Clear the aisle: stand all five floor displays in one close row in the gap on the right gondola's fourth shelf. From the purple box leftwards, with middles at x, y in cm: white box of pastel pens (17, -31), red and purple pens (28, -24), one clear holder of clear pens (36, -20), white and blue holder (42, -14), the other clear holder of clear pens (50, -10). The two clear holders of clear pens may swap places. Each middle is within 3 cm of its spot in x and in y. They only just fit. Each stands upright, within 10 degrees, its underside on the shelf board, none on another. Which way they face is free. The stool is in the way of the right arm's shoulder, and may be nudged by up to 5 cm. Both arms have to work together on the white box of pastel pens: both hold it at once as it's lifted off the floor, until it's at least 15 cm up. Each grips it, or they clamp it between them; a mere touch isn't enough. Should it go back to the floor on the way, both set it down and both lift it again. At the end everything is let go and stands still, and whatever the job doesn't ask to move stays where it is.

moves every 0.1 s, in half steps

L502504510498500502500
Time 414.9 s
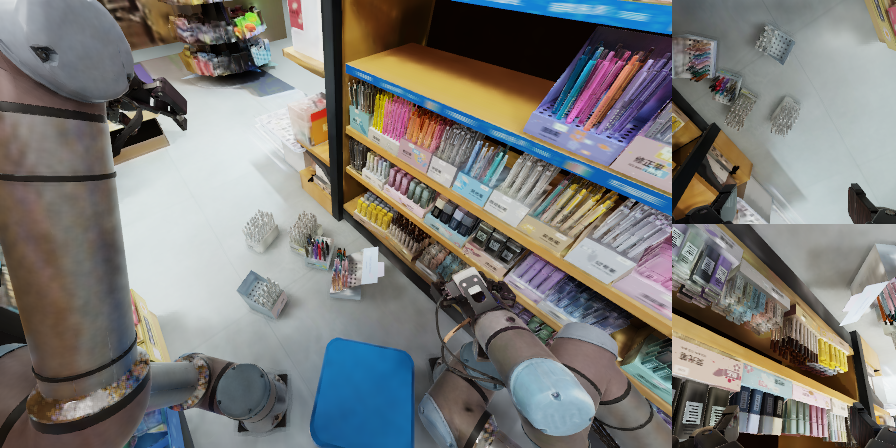C550 R566637329505549587400505503088 L412564368496589545400500491087

L507520537493504503500
L514544581485508508500
L521576633474512512500
L527614682463518517500
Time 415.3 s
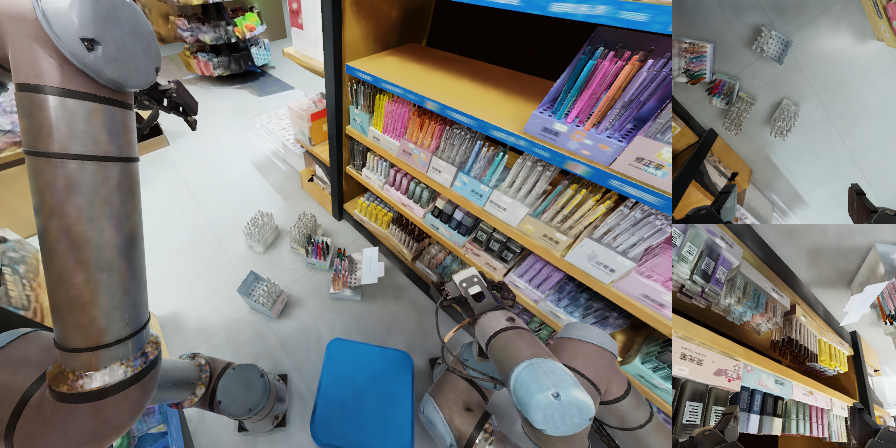C550 R566637329505549587400505503088 L414568376495591540400497494087

L533658723452524521500
L525634684459520516500
L526670702453522517500
L526710716447526518500
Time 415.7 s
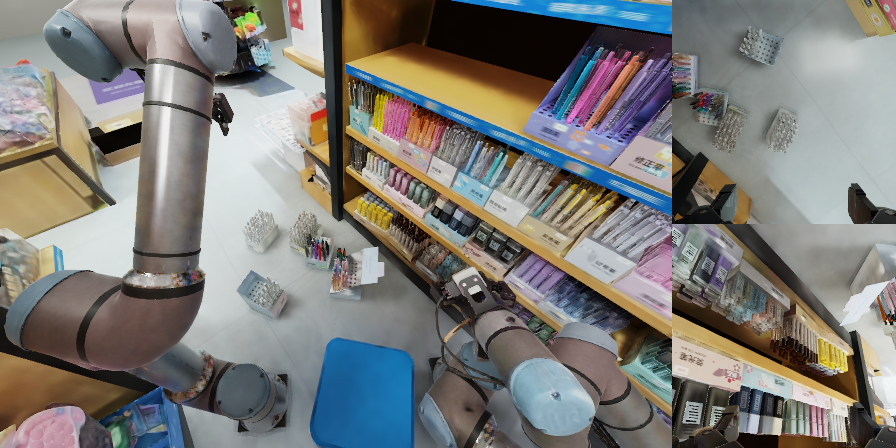C550 R566637329505549587400505503088 L417583398491596526401490503087

L520676675457522514500
L518722691449526515500
L512670637462520511500
L511720655452524511500
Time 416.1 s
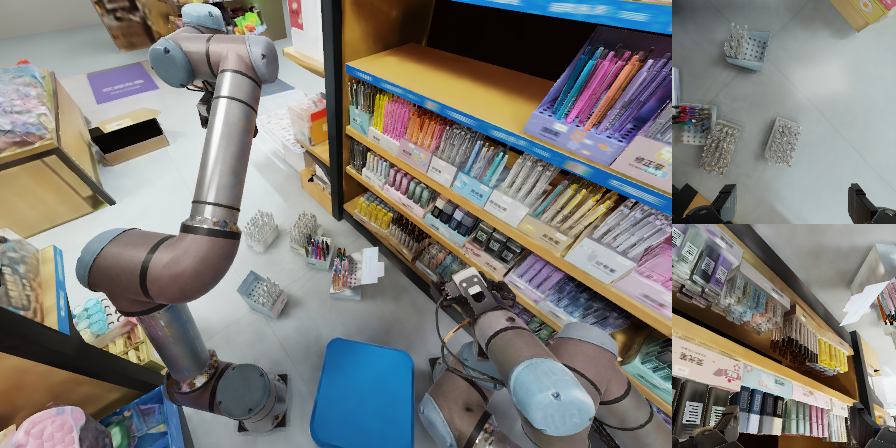C550 R566637329505549587400505503088 L420610423486599505402486516087

L507672614464518509500
L507726630454522507500
L504676598465516505500
L500730609457520506500
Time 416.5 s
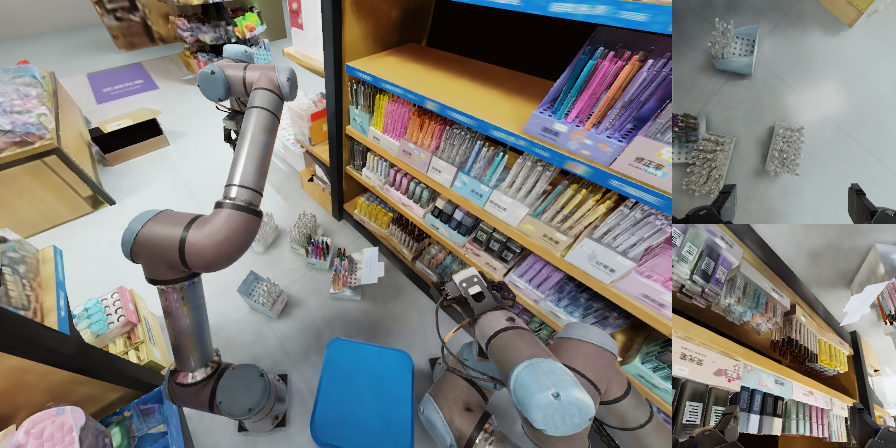C550 R566637329505549587400505503088 L421633438483598490405486527087

L498772609449524504500
L497726587457520504500
L494752580453522503500
L490756565453522501500
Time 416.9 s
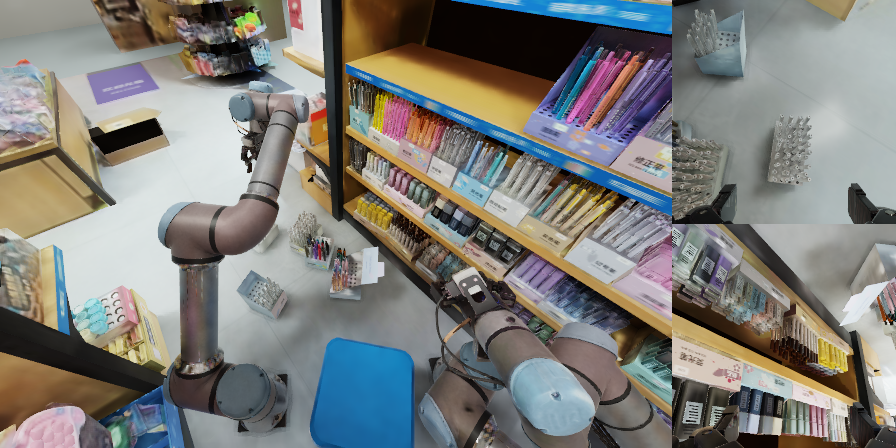C550 R566637329505549587400505503088 L421662449480594473408491537087

L491702547464516501500
L490700537466516499500
L490674527470512500500
L491642519476510498500
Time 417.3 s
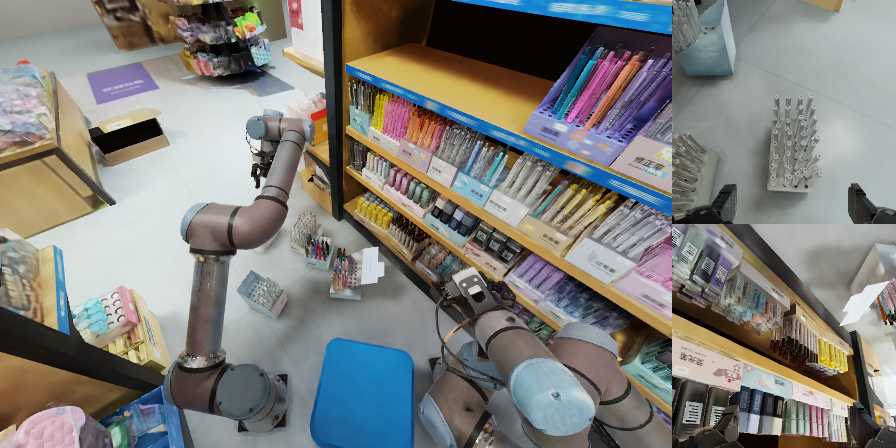C550 R566637329505549587400505503088 L420684454478590462410496544087

L494600511482508499500
L497562508490504501500
L497532504494502499500
L498516502
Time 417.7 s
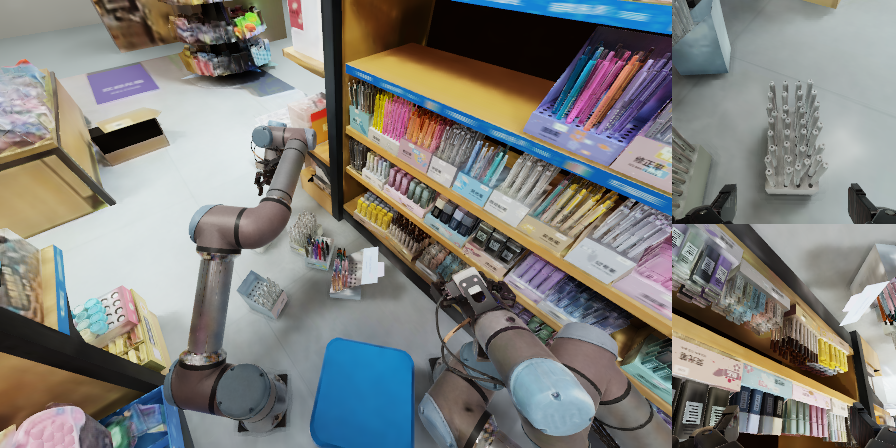C550 R566637329505549587400505503088 L419696455477587456412500547087

L498508502
L500504502
hold
hold
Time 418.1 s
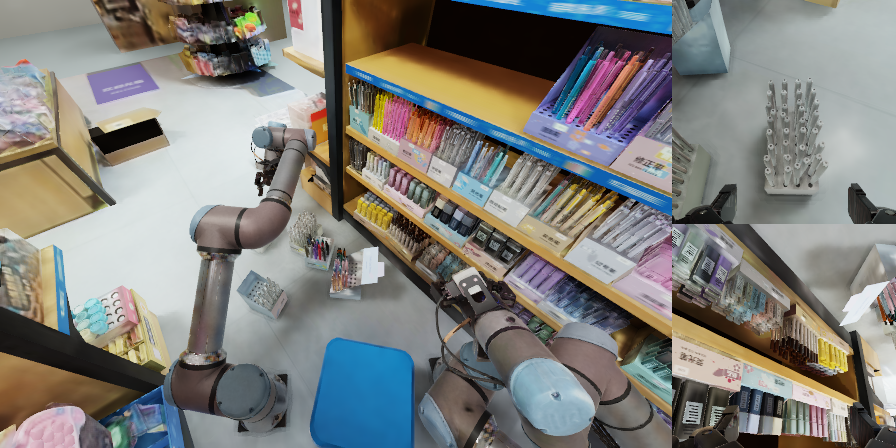C550 R566637329505549587400505503088 L419697455477586455412500547087

hold
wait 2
L498510498
L498522498
L497534495
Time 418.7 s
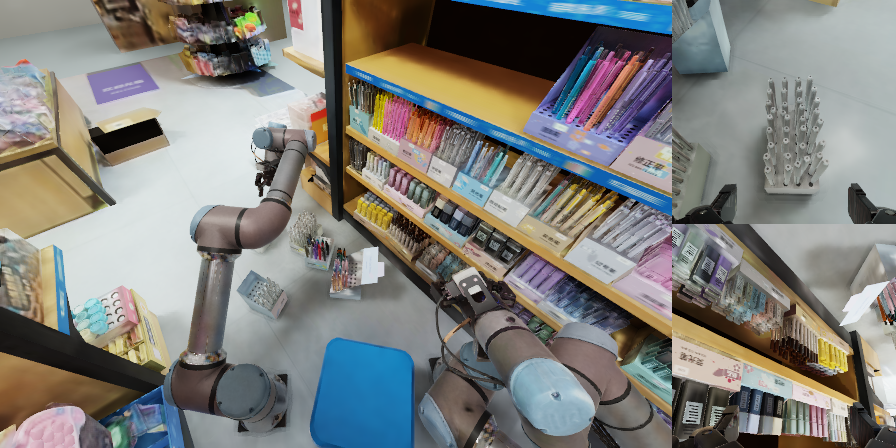C550 R566637329505549587400505503088 L419698455477586455412501547087

L497540495
L497540495500502500500
L497542495
L497544495
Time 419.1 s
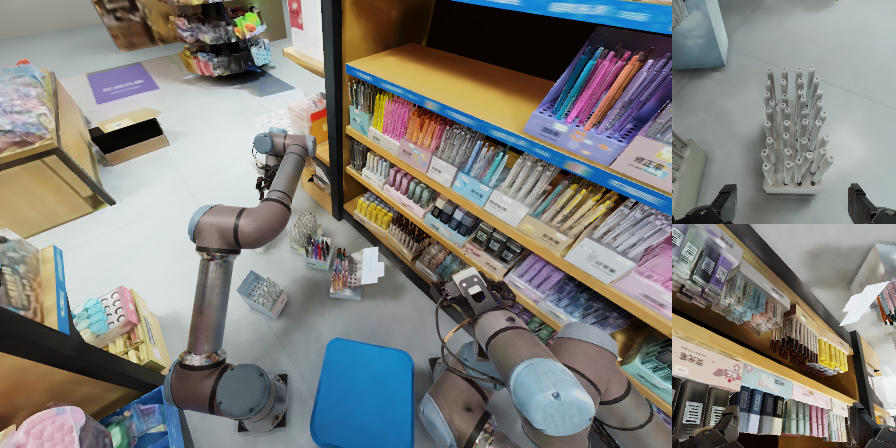C550 R566637329505549587400505503088 L419703455477586455412501547087

L495544495
L495546495
L495542495
L492532489
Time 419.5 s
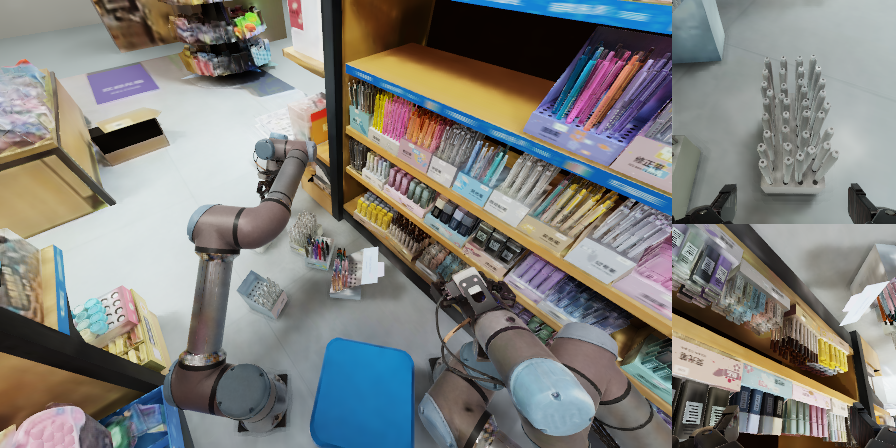C550 R566637329505549587400505503088 L418708454477586455412501547087

L489520482
L485512478
L484506473
L484502473
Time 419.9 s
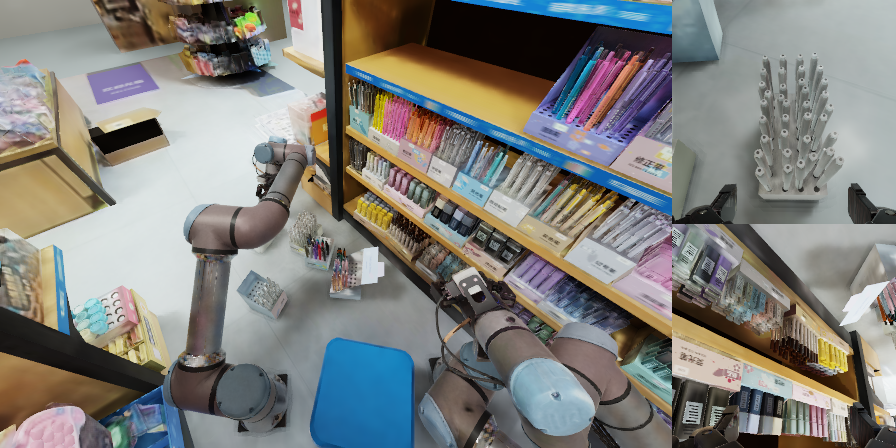C550 R566637329505549587400505503088 L417711452477586455412501547087

L485500476
L487500478
L489500480
L489500480
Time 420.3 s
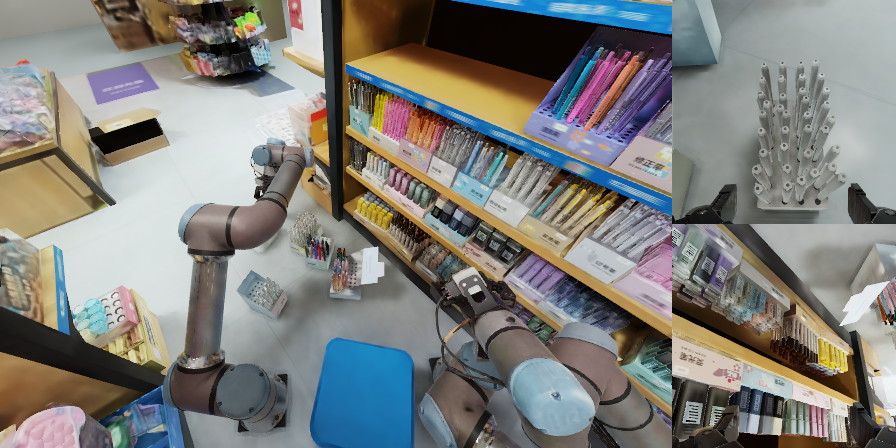C550 R566637329505549587400505503088 L416712450477586455412501547087

L490500482
L490498484
L490498486
L492498487
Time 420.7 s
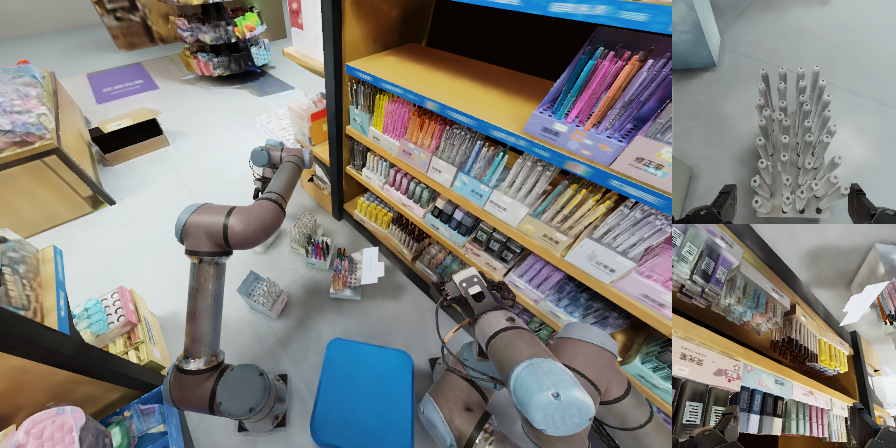C550 R566637329505549587400505503088 L415712447477586455412501547087

L492498489
L494498489
L493498491
L495498491
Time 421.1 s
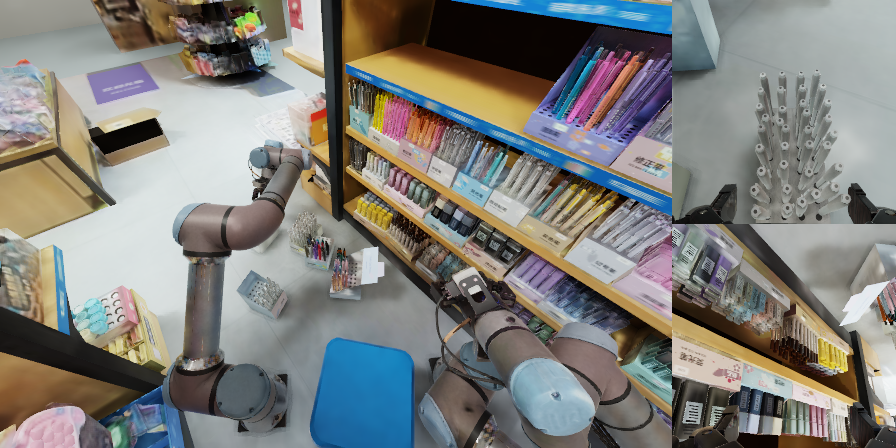C550 R566637329505549587400505503088 L414712446477586455412501547087

L495498491
L495498491
L495498491
L493498491
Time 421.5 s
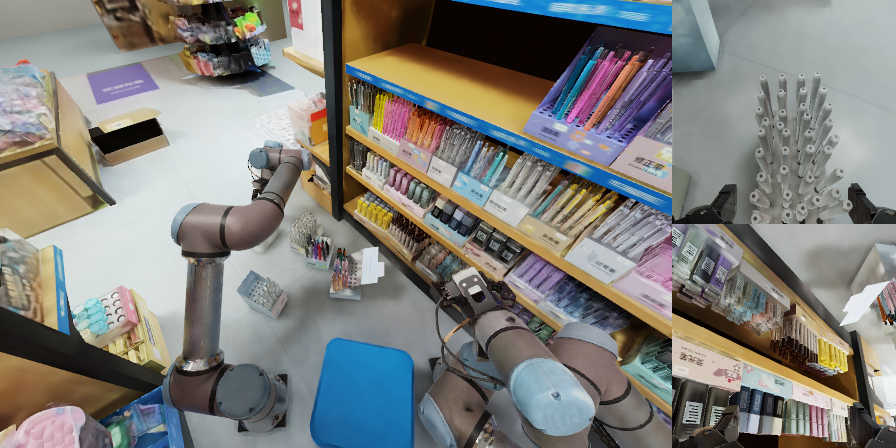C550 R566637329505549587400505503088 L414712445477586455412501547087

L493498491
L493500491
L495500491
L495498493
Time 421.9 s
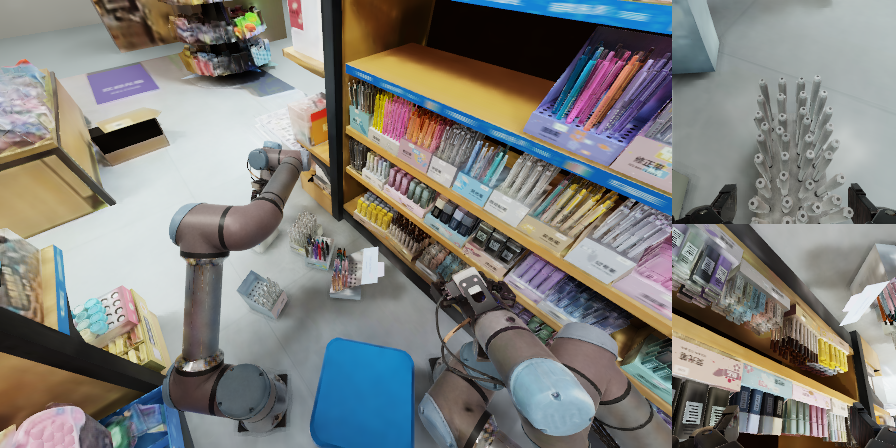C550 R566637329505549587400505503088 L413712444477586455412501547087

L497498495502502502460
L497498495502502502460
L498498498502502500460
hold
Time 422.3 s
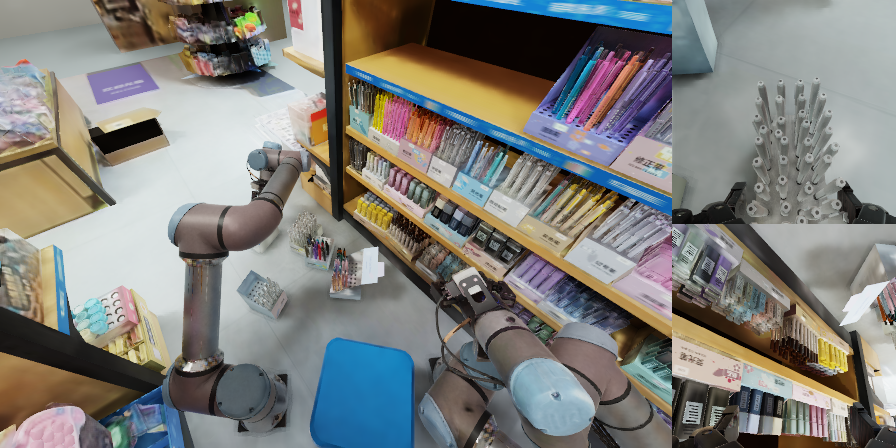C550 R566637329505549587400505503088 L412712444476586456412500548070

L500498498500500500460
L500498500500500500460
L500498500500500500460
L500498500500500500460
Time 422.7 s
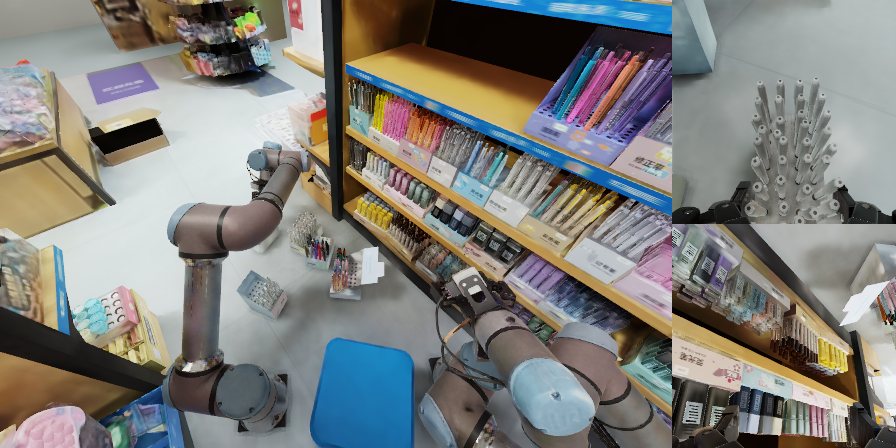C550 R566637329505549587400505503088 L412712444476587456412500548067

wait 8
L500492500
L500482500
L488482502500514500490
L475484506500530500490
L475488506500530500490
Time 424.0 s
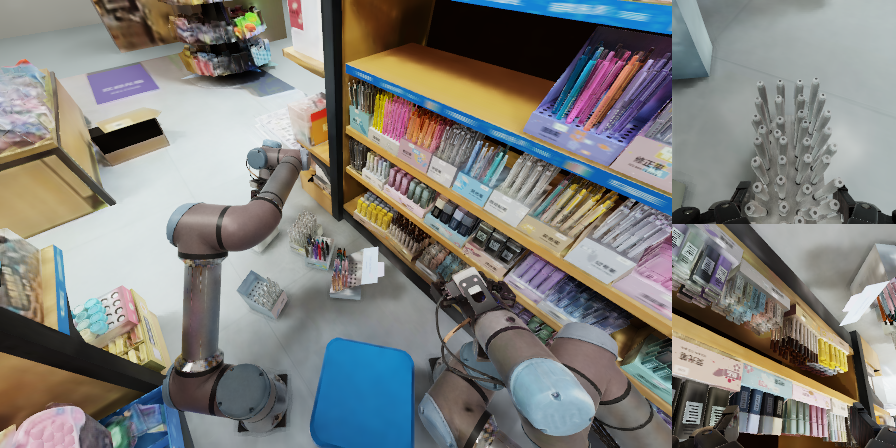C550 R566637329505549587400505503088 L411710444474587457415500552067

L469496507500540500490
L463498507500544500490
L469500505500538500490
L465500507500542500490
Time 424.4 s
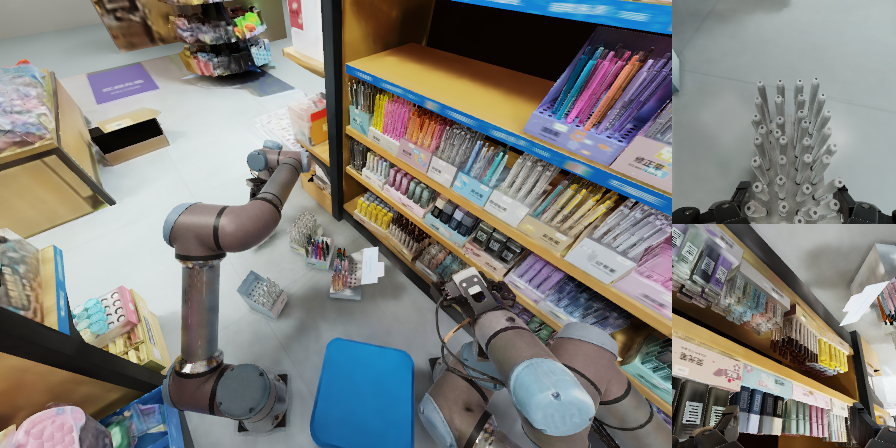C550 R566637329505549587400505503088 L407709445468587462424500565067

L463500507500546500490
L469500505500540502490
L465500507500544502490
L462500509500548502490
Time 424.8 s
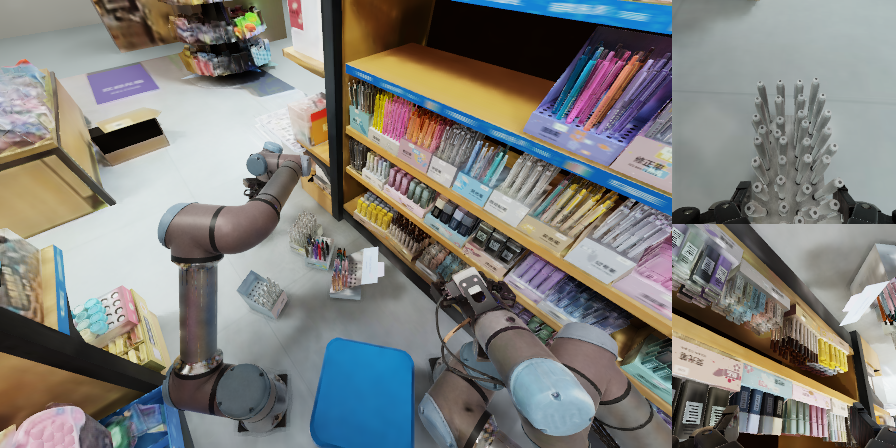C550 R566637329505549587400505503088 L403709446461587469437500578067

L469502505498540500490
L465502507498544500490
L463502507498546500490
L469502505500538500490
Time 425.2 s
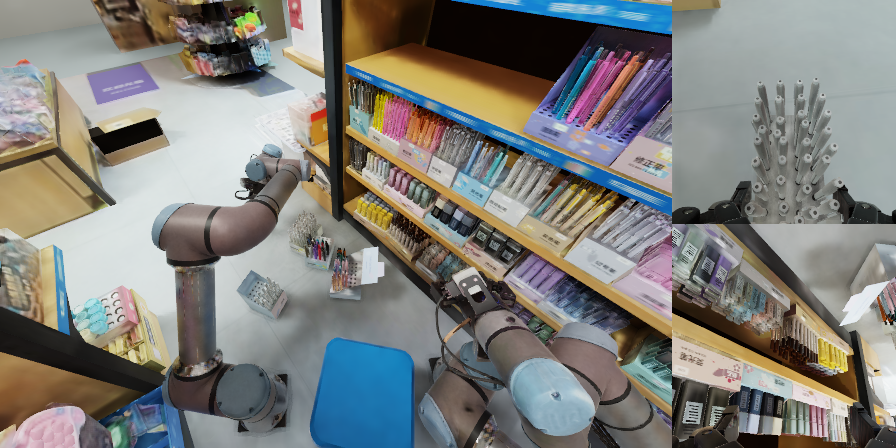C550 R566637329505549587400505503088 L399709447456587476453500588067

L465500507500540500490
L465500507500540500490
L467500507500538500490
L473508504500530500490
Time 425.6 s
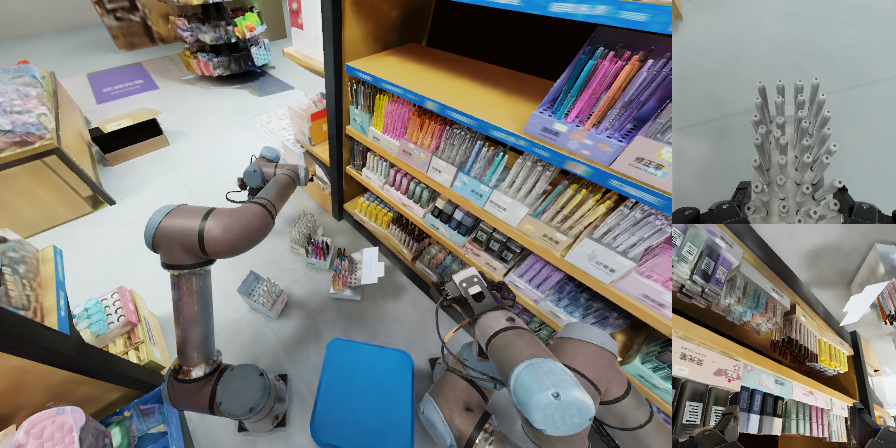C550 R566637329505549587400505503088 L395709448453587484468500595067

L482516501500520500490
L490516499500512500490
L494514499
L496512497
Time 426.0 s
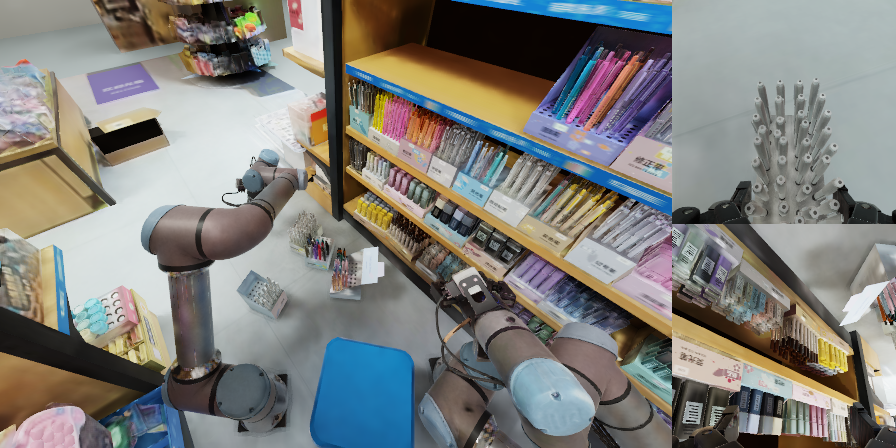C550 R566637329505549587400505503088 L394711449452587487474500596067

L496508497500500502514
L498506498500500502510
L498506498500500502510
L498504498500500500510
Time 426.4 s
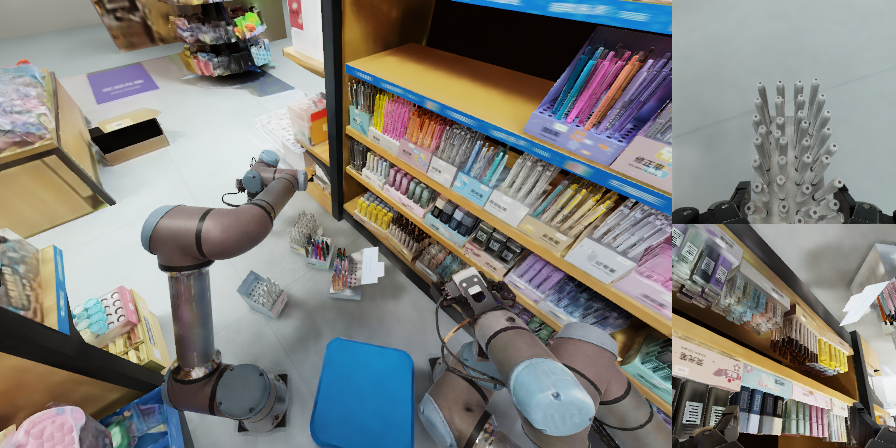C550 R566637329505549587400505503088 L393711449452587487474500597073

L500506498500500500508
L500504498
hold
hold
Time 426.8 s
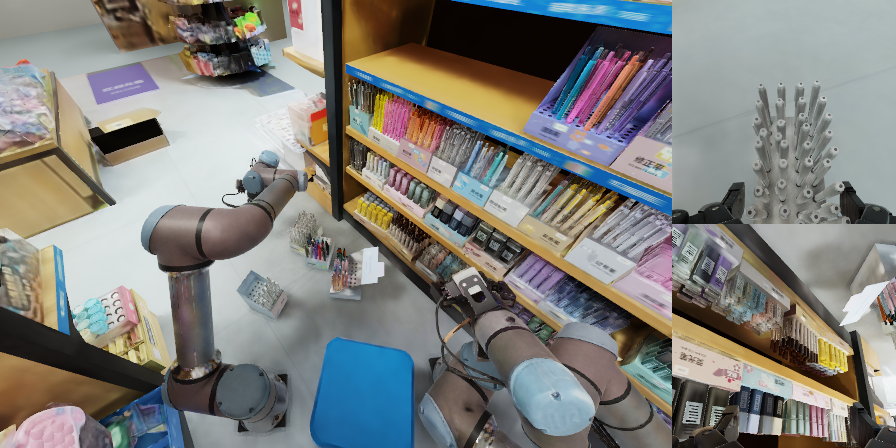C550 R566637329505549587400505503088 L393712448452587487474500597077

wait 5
L498504500496500516500
L496508499491500531500
L494512499487500545500
L492514501486500553500
L494510501487500545500
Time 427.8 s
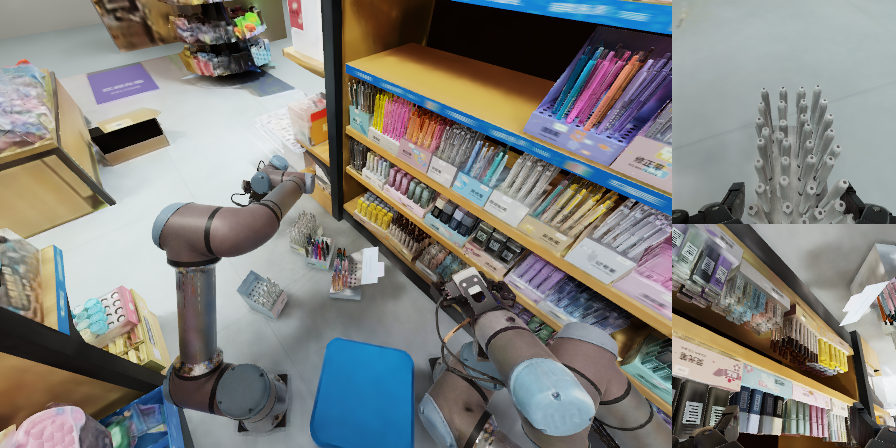C550 R566637329505549587400505503088 L393713448439577483474500596077

L494510501490500543500
L496510501490500541500
L496510501490500539500
L496508501490500539500
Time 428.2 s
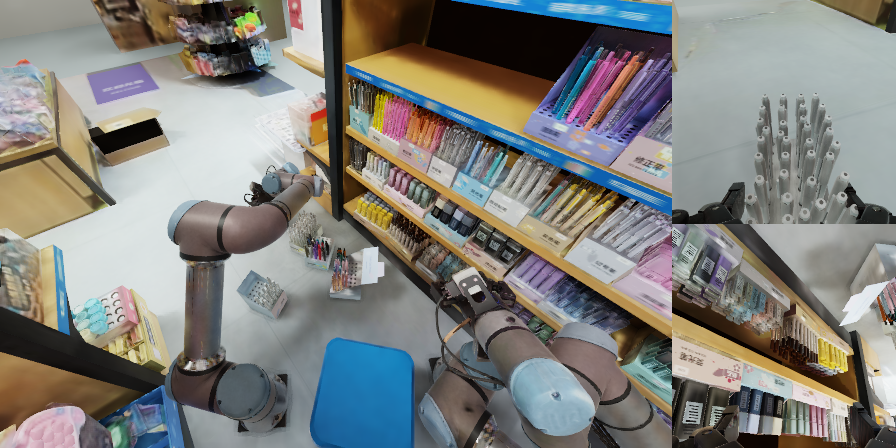C550 R566637329505549587400505503088 L392714448428567480473500596077

L496508501490502537500
L498508502491502535500
L498508502491502533500
L498508502491500531500
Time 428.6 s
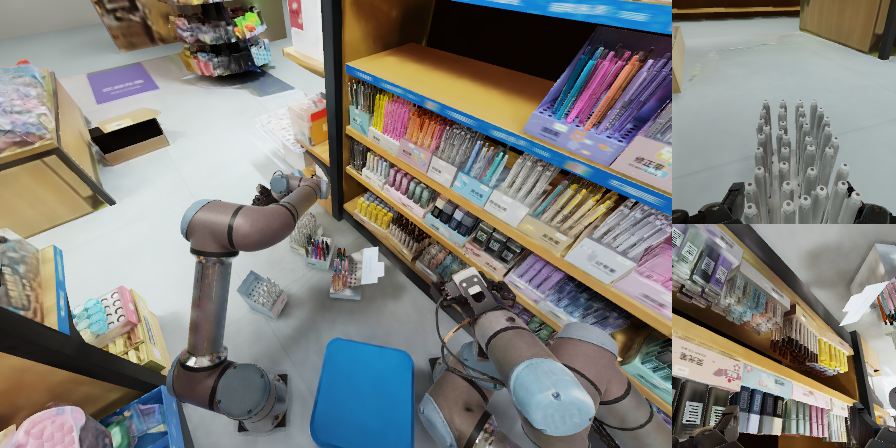C550 R566637329505549587400505503088 L392715448419554478474500596077

L498506502492500529500
L498506502494500527500
L500506502494500527500
L499506504494502525500
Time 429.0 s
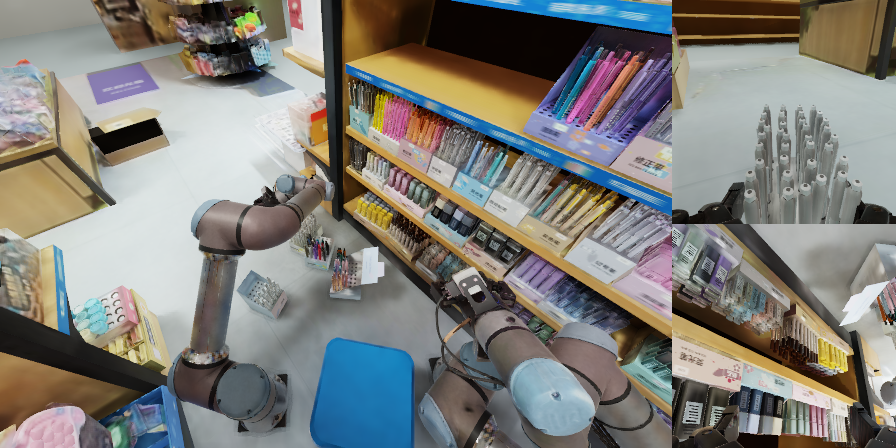C550 R566637329505549587400505503088 L391716448412542476473500596077

L499506504494502525500
L499506504492502525500
L500506502492500525500
L500506502492500527500
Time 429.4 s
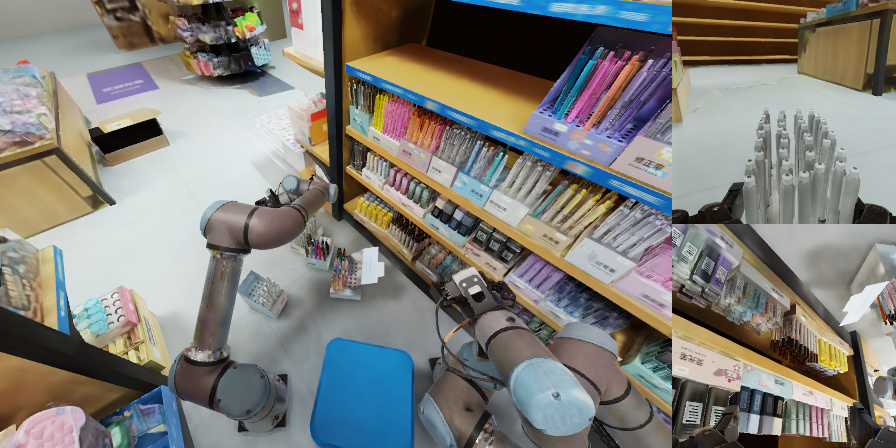C550 R566637329505549587400505503088 L391716448409532475474500596077

L500506502494500525500
L500506502495500519460
L500504502498500512460
L502504502499502506460
